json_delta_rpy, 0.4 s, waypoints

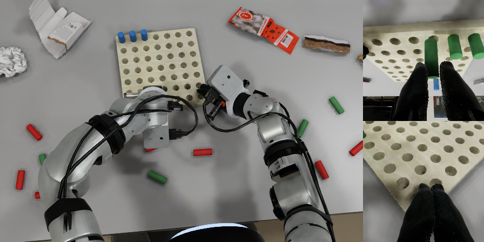R 407 -61 23, 59 64 -49, 74 -67 1, 0. L 384 43 64, 48 -4 -88, 6 100 -1, 12. Camera 7 31 963, 34 -4 -94, -11 -99 0

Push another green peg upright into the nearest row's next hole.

{"right": {"position": {"x": -4.7, "y": -3.2, "z": -8.7}, "rotation": {"roll": -0.8, "pitch": 1.6, "yaw": -0.2}}, "left": {"position": {"x": 7.7, "y": 5.5, "z": -3.5}, "rotation": {"roll": -0.1, "pitch": -1.2, "yaw": 1.3}, "grip": 0.00}}
